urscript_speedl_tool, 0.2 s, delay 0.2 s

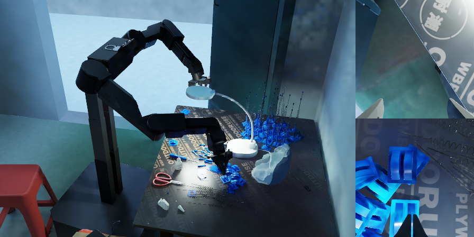R 208 1156 1256, 22 84 -50, -92 0 -40, 1. L 133 1131 1919, 19 96 -19, -71 0 -70, 59. Camera 1204, 0 56 83, 100 0 0

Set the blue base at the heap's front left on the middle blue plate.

speedl(in_tool([-0.002, 0.003, 0.008, 0.00, 0.00, 0.00]), a=5) # right
rq_move(249) # right
speedl(in_tool([0.000, 0.000, 0.000, 0.00, 0.00, 0.00]), a=5) # left
rq_move(102) # left
